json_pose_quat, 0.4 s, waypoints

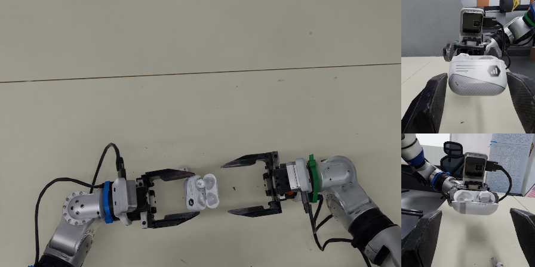R 225 -37 142, -13 98 17, 99 11 11, 62. L 220 28 135, 8 -98 16, -100 -8 -3, 54. Camera 81 17 940, 28 -1 -96, -4 -100 0
{"right": {"position": [0.225, -0.037, 0.142], "rotation": [0.545, -0.397, -0.508, -0.535], "gripper": 0.062}, "left": {"position": [0.220, 0.028, 0.135], "rotation": [0.508, 0.469, -0.448, 0.567], "gripper": 0.054}}

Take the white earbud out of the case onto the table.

{"right": {"position": [0.232, -0.028, 0.138], "rotation": [0.441, -0.449, -0.624, -0.464], "gripper": 0.063}, "left": {"position": [0.220, 0.031, 0.123], "rotation": [0.450, 0.523, -0.485, 0.537], "gripper": 0.012}}
